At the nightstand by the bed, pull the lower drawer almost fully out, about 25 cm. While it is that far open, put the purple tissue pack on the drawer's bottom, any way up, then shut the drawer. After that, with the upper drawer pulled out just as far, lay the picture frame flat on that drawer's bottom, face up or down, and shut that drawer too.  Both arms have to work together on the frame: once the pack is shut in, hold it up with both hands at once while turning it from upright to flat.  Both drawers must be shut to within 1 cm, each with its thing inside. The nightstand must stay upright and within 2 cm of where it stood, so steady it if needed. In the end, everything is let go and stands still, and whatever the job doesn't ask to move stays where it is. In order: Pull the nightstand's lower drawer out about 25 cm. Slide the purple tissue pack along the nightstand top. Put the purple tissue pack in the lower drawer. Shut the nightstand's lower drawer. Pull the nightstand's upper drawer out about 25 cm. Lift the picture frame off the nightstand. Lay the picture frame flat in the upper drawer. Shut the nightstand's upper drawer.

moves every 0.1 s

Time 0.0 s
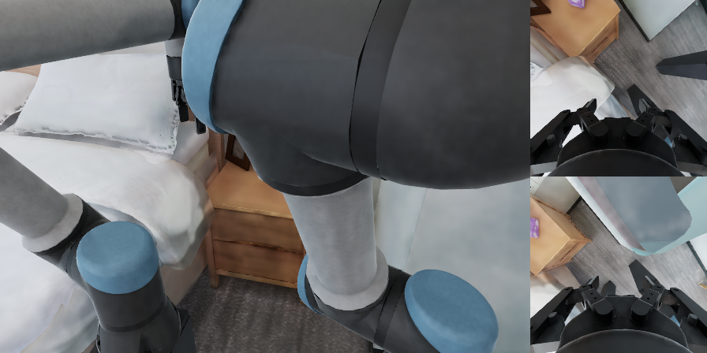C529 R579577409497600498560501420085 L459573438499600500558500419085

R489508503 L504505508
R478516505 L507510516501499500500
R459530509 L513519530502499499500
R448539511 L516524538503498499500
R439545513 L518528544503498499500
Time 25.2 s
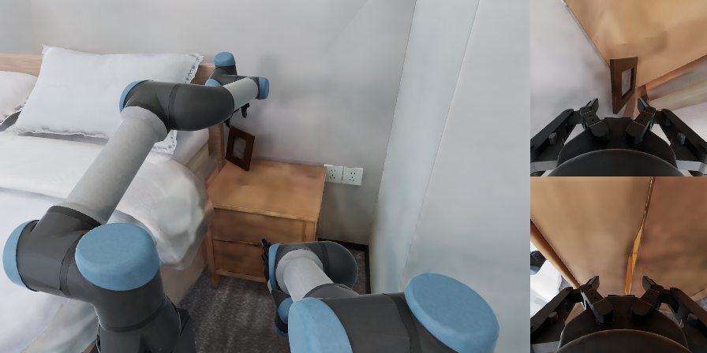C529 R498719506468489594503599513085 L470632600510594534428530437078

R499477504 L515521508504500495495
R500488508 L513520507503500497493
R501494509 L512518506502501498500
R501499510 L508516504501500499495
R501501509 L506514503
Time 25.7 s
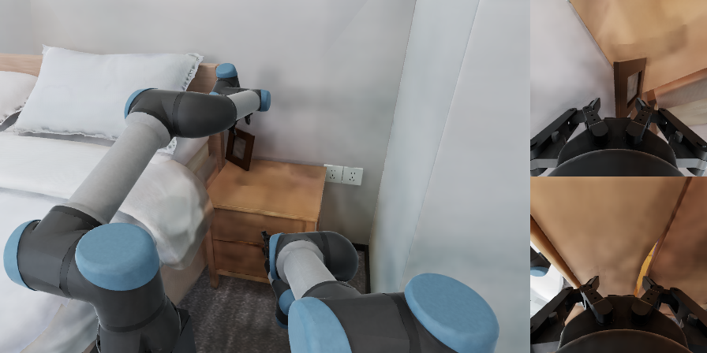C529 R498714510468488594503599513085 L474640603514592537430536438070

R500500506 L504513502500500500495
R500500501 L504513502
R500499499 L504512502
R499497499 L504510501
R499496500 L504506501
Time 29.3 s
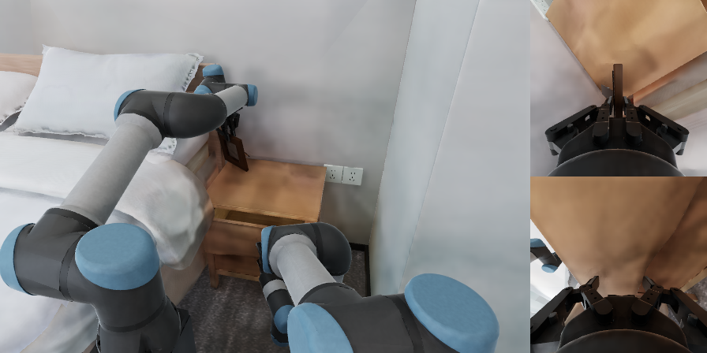C529 R494713490468489594503599512085 L463645591516598515426522436021

R491498466 L497499501500500500479
R491498465 L498500500500500500479
R491499465 L499500500500500500482
R491499465 L499493499500500500482
R491499466 L499484498500500500482
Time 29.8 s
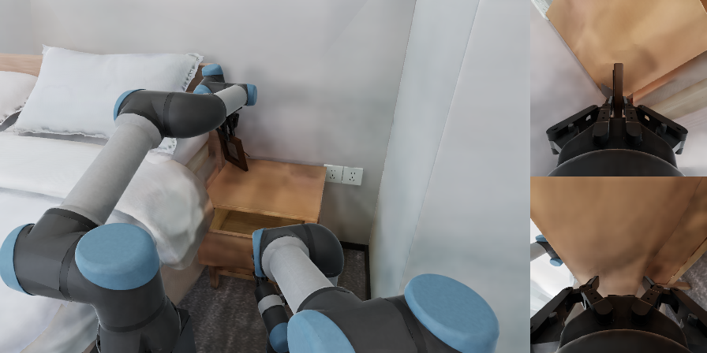C529 R490713475468489594503599513085 L462644591516598514426522436019

R491500464 L500471493
R491500464 L502462489
R490500463 L507460473498508503490
R490500463 L513462460496517507490
R491501465 L517465447495523510490
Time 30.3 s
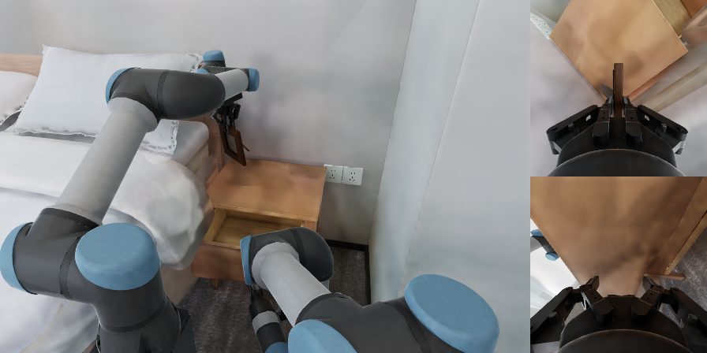C529 R487713460468489594503599513085 L464630580513599509418515445018

R492501467 L519465444495523511490
R493501472 L518469447496521510490
R494501476 L517471452496519509490
R496501483 L513479467497514505490
R497501488 L510485477498509503490
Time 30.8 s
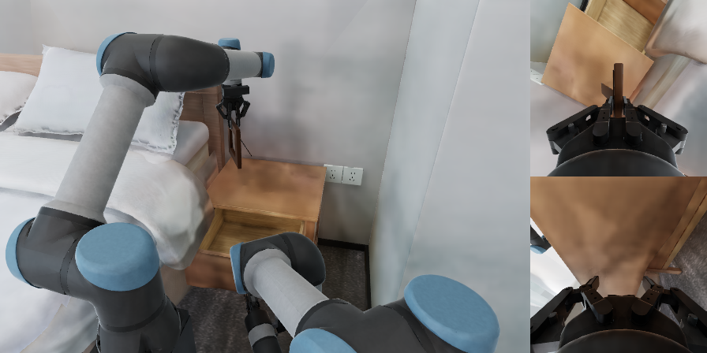C529 R485713450468489594503599513085 L471619560501600500405501470018

R498501492 L506492491500504501490
R499501495 L504495495
R499501496 L502496500
R499501496 L502496499
R499501496 L503496499
R499501496 L503496500
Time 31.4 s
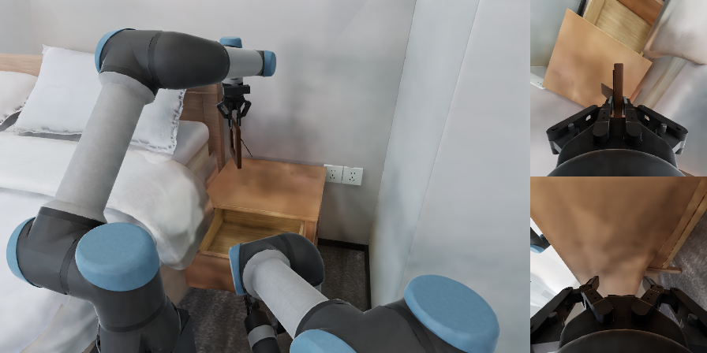C529 R484713449468489594503599513085 L471618558500600500404500472018

R499501497 L502497500
R499501497
R499501497
R499501497
R499501497
R499508495 L501497493500504501490
R499516494 L501493486500508501490
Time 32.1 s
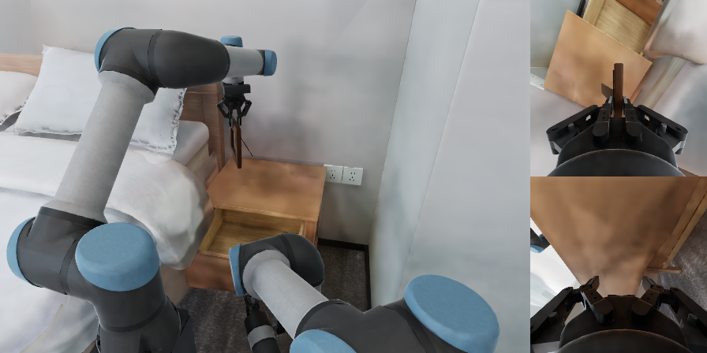C529 R484714449468488594503599513085 L472617557499600500403500474018

R495513477 L502487474500514502490
R492507461 L503484467500517502490
R494482463502499490500 L504482461501519503490
R499464477504498480500 L503482461501520503490
R504442494506498471500 L503482461501520503490
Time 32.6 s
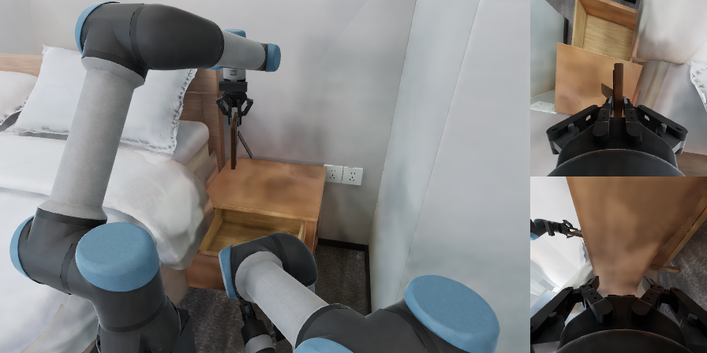C529 R482706438464489593517597518085 L473609541496600502400496502018

R505435499506497470500 L503482462500520502490
R507429504507497469500 L504482462501519502490
R507429504507497469500 L503482462501520502490
R507429507507498469500 L503482461501520503490
R507430509507498469500 L503482461500520503490
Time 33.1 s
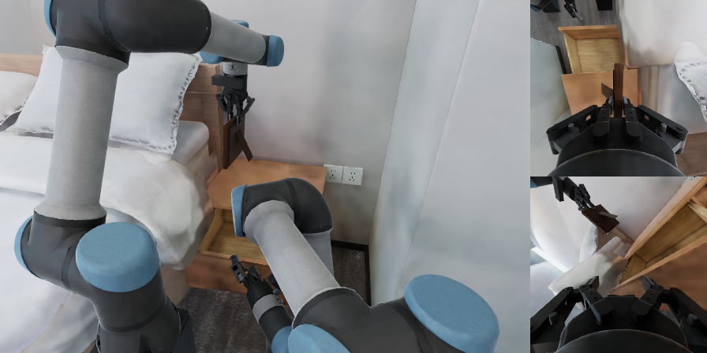C529 R484673440456496590558575531085 L475601524493600505406492533018

R508434519510496474500 L504482461500519503490
R509438528512494478500 L503483461501519503490
R510443539514493482500 L503483461501520503490
R511445544514493483500 L503483461501520503490
R511446547515493484500 L503484465500518502490
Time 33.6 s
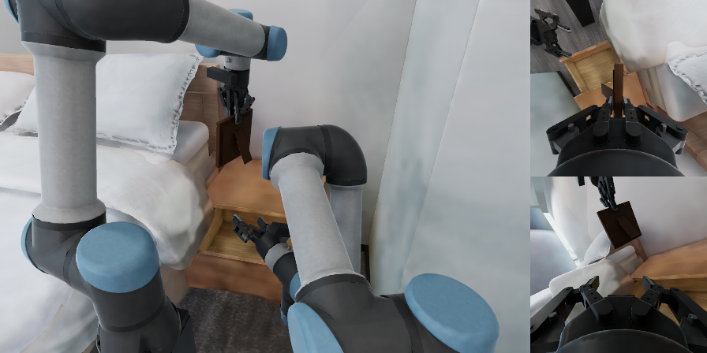C529 R488645455446492584574545551085 L477593507491599509421487559018

R511446547515493485500 L502487468500516502490
R510445547516493484500 L501491478500511502490
R511446548515492484500 L501495485500508501490
R510446548515492484500 L500498494500503501490
R509447548515492485500 L500500496
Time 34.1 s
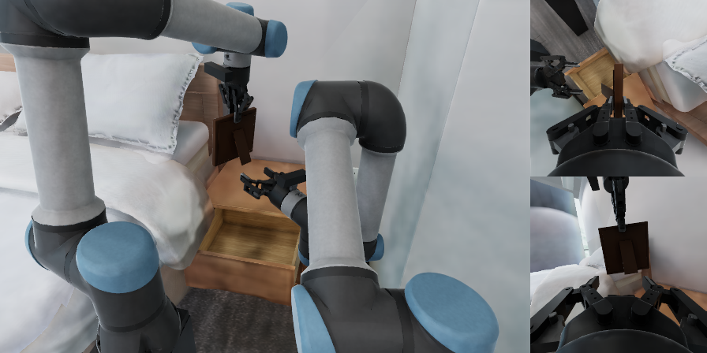C529 R491619477434487574573511568085 L477589499490599510430486570018

R496461545511495489500
R485475542506497494500
R480491530
R485496521
R492502509
